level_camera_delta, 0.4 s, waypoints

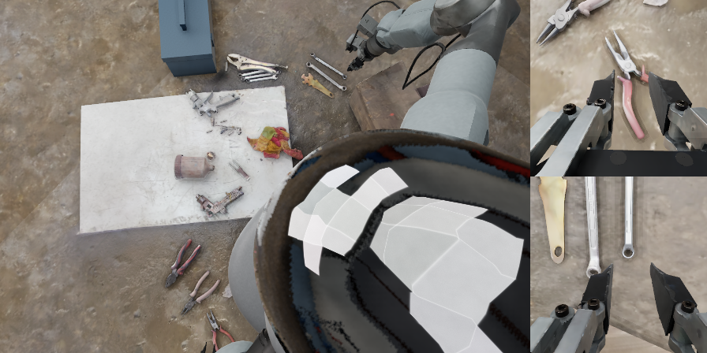R 333 1124 617, -17 98 13, 62 0 78, 30. L -186 1130 -396, 1 79 61, 100 0 -2, 27. Camera 1219, 0 99 16, 100 0 0

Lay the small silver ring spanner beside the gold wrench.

done
